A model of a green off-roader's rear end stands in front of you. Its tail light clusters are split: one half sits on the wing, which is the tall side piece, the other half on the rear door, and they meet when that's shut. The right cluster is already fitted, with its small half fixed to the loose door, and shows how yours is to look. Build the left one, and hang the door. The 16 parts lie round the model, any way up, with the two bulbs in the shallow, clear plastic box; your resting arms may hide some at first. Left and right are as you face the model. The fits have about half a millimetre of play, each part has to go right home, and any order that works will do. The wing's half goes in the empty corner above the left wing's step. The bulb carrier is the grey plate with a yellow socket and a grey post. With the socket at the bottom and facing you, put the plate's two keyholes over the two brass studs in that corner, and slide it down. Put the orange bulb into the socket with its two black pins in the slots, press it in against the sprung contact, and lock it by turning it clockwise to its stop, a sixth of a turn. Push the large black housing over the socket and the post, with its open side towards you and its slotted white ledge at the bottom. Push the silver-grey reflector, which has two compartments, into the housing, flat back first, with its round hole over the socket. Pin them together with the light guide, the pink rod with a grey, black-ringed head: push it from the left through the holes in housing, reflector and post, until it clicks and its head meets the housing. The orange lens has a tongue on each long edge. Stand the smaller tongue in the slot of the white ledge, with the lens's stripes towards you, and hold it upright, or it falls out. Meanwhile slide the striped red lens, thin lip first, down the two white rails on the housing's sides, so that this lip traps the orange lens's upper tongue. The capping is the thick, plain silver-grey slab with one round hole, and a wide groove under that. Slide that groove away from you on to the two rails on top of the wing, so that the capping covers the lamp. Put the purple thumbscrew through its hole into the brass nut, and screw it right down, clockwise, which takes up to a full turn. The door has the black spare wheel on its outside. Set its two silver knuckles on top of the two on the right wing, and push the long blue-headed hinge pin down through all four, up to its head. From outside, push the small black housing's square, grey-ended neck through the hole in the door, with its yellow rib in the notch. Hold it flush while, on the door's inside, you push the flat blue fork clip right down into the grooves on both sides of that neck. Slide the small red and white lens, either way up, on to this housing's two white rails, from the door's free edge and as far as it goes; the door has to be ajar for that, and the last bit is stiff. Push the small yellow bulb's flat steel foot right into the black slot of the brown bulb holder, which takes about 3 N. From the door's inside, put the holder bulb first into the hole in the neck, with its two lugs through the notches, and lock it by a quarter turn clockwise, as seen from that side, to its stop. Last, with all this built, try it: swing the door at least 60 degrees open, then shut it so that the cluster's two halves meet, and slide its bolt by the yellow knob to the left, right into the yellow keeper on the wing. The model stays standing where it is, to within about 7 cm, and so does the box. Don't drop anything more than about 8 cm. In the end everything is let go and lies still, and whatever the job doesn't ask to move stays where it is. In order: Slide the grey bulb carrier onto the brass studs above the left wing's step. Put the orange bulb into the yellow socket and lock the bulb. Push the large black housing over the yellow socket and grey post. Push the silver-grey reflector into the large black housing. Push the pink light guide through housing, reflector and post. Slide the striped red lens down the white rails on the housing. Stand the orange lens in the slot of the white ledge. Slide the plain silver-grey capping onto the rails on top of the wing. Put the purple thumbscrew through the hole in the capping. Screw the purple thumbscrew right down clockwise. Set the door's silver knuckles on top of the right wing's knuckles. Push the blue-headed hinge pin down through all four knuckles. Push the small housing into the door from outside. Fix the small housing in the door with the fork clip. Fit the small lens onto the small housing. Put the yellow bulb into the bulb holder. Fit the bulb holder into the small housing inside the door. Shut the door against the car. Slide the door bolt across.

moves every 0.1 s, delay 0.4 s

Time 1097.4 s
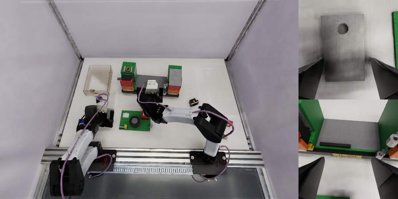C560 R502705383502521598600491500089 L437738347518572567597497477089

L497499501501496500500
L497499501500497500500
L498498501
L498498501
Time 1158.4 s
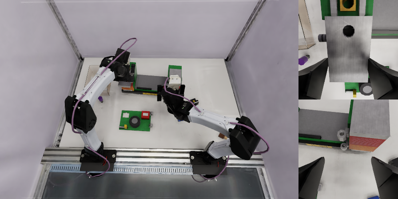C560 R529699378499536593600492504089 L470696392509583555599498486072

L496505503500499495490
L495502504501499496490
L494500506503498497490
L497497507505498500490
L500494509506499501490
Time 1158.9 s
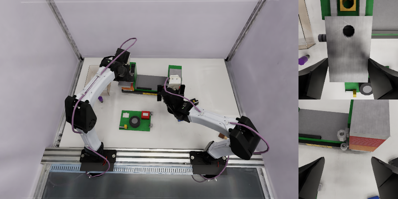C560 R529699378499536593600492504089 L470696392510583554599497486072

L501495507506499502490
L502497506505500503490
L501498506504499502490
L500498506504499501490
L500498506504499500490
L500498506504500500490
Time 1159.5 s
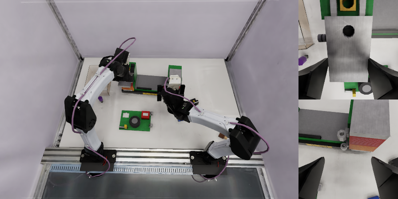C560 R529699378499536593600492504089 L470696392511583554599496486072

L500498506504500500490
L501498506504500500490
L500498506504499500490
L501498506504500500490
L501498506504500500490
L500498506504500500490
L500498506504500500490
L500498506504500500490
L501498506504500500490
L501498506504500500490
L500498506504499500490
L501499498502500500490
L502499491500500499490
L501498485502500500490
L500497478503499500490
L500497471
L496496462
L495496458497499501490
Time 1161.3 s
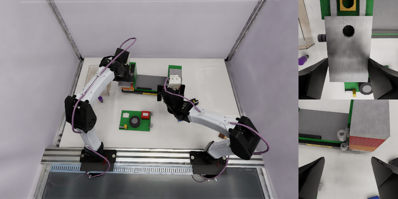C560 R529699378499536593600492504089 L470696392510583554599497486072

L496497465495500501490
L497498474495500501490
L498501481494500501490
L497504484493500501490
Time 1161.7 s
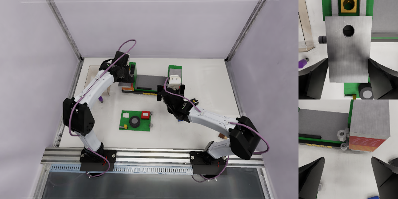C560 R529699378499536593600492504089 L469696391510579560599498487072

L498504486492501501490
L499504489492501501490
L499505487492501501490
L498507482491501501490
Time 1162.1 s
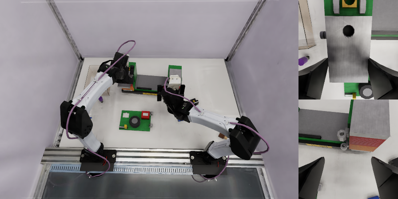C560 R529699378499536593600492504089 L469695390510578562599498487072

L498507479491502501490
L499506478491502501490
L499506478491502501490
L499506478491502501490
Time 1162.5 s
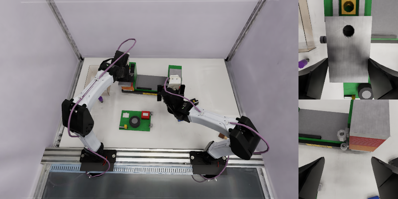C560 R529699378499536593600492504089 L470694393510578562599498487072

L498506479491502501490
L498505480492502501490
L498505482493501501490
L498505485494501502490
L497502490497500501490
L497499494
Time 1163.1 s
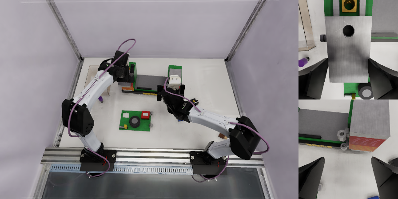C560 R529699378499536593600492504089 L470695391510579560599497487072

L497499495
L498500495
L499500498
hold
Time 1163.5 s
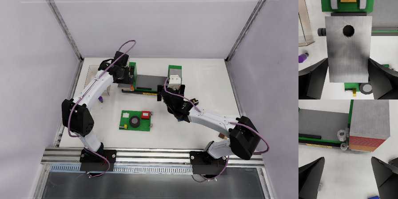C560 R529699378499536593600492504089 L469696389510582557599497486072

hold
hold
hold
L500501502
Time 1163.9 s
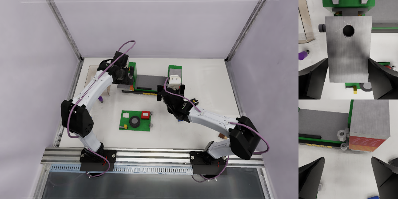C560 R529699378499536593600492504089 L469695387510583555599498486072

L501501503
L501501503
L501500502
L500501502
L502500505
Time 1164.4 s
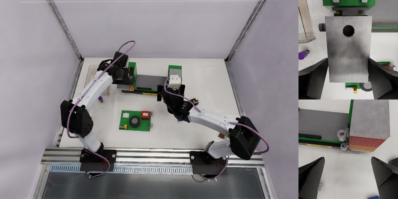C560 R529699378499536593600492504089 L469695387510583555599498486072

L503500507502500500490
L504500509503500500490
L505500512504501500490
L505501510503501500490
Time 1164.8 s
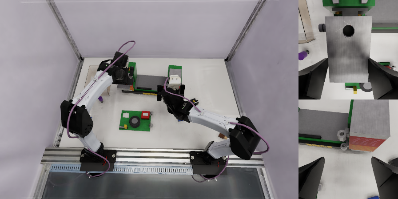C560 R529699378499536593600492504089 L469695387510582556599498486072

L504502507
L502504505
L502504503
L501505503
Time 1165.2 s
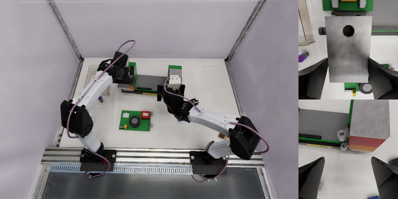C560 R529699378499536593600492504089 L469695389511581558599497486072

L501505503
L501505502
L501505502
L501505502
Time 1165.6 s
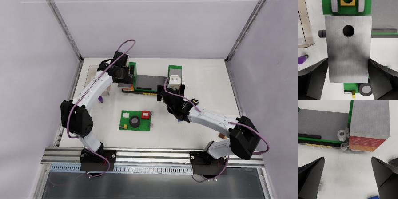C560 R529699378499536593600492504089 L470694389511580559599496486072

L500503501
hold
hold
L500498500
L500498500
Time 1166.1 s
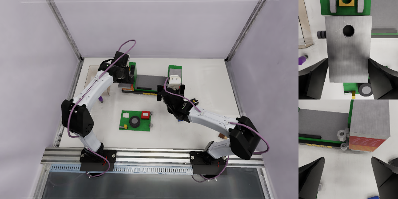C560 R529699378499536593600492504089 L470696390511581558599497486072

L500498500
L500498500
L500498500
L500498500
